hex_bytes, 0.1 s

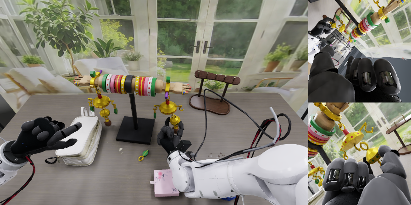R 83 557 477, 46 -33 83, 84 -15 -52, 42, tips -26 -124 208, -13 -173 204, -10 -117 108, 4 -115 106, 15 -113 97. L -248 410 313, 74 48 47, 45 -87 19, 48, tips -29 129 200, -12 177 193, -8 129 111, 4 125 96, 20 119 86. Camera 690, -1 68 73, 100 1 0

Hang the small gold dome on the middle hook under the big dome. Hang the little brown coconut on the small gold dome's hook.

7FE802809800800800A5F80080080080080080080080080080080080080080080080080080080080080076A800800800800800800800800800800800800800800800
